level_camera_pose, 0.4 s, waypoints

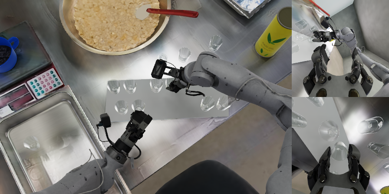R 100 1129 427, -40 90 15, 34 0 94, 54. L 1 977 250, 60 -18 78, 21 -90 -37, 76. Camera 1194, 0 95 31, 100 0 0
R525782357460590515534500594054 L500744312560482578521410463076

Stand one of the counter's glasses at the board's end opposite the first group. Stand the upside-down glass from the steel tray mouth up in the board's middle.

R525783356460590515534500594019
